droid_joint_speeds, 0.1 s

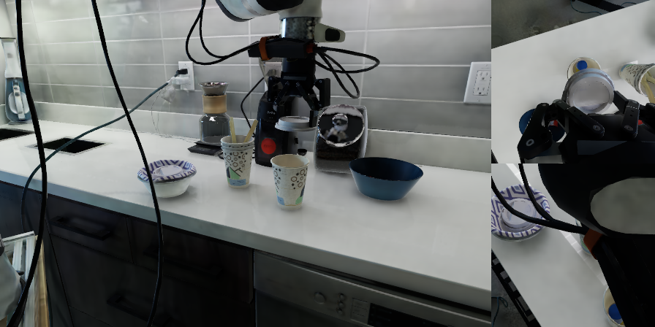R joints -4 17 0 -103 -1 119 -18, 630 -38 198, -1 0 -100, -27 96 0, 83. Camera 158 -575 357, 50 80 -34, 84 -54 -2

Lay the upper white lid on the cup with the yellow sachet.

[0.00, 0.00, -0.01, -0.14, 0.00, 0.15, -0.01, 0.32]
